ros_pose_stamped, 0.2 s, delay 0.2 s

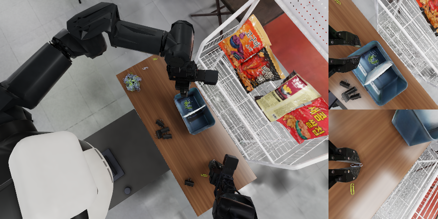R 460 -282 31, 28 25 -93, 65 -76 0, 8. L 524 80 151, 12 -13 -98, -70 -71 1, 21. Camera 303 -63 1002, 10 15 -98, 83 -56 0
right_pose: {position: {x: 0.4604, y: -0.2820, z: 0.0310}, orientation: {x: -0.920, y: -0.341, z: -0.180, w: 0.069}}
right_gripper: {position: 0.0077}
left_pose: {position: {x: 0.5243, y: 0.0795, z: 0.1511}, orientation: {x: 0.922, y: -0.378, z: 0.080, w: 0.038}}
left_gripper: {position: 0.0210}

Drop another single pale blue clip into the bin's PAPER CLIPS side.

right_pose: {position: {x: 0.4604, y: -0.2770, z: 0.0460}, orientation: {x: -0.925, y: -0.329, z: -0.178, w: 0.064}}
right_gripper: {position: 0.0000}
left_pose: {position: {x: 0.5424, y: 0.1425, z: 0.1530}, orientation: {x: 0.902, y: -0.429, z: 0.040, w: 0.013}}
left_gripper: {position: 0.0213}
